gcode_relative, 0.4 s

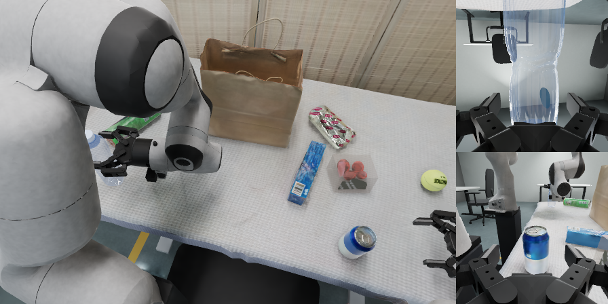R 299 -375 133, -19 97 -17, 98 19 0, 85. L 298 457 165, -20 98 0, -98 -20 0, 85. Camera -15 6 811, 52 15 -84, 28 -96 1

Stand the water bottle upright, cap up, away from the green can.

T1 G91 G1 X0.0 Y0.0 Z0.0 A0.0 B0.0 C0.0 S85.0
T2 G91 G1 X9.3 Y-51.7 Z-6.1 A-0.1 B0.0 C-0.5 S84.7
